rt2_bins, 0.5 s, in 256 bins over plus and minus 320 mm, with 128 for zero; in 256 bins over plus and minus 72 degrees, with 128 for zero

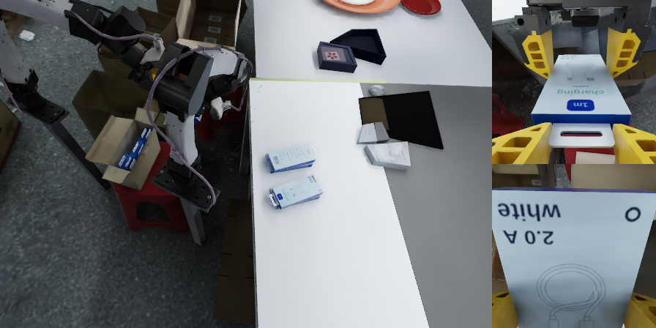R 225 -186 120, -23 71 -67, -95 -31 0, 66. L 204 -115 187, 19 -65 -74, -96 -29 2, 40. Camera -275 -604 865, 46 17 -87, 47 -88 7

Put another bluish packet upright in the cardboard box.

0 128 128 128 128 128 128 19 128 128 128 128 128 129 161
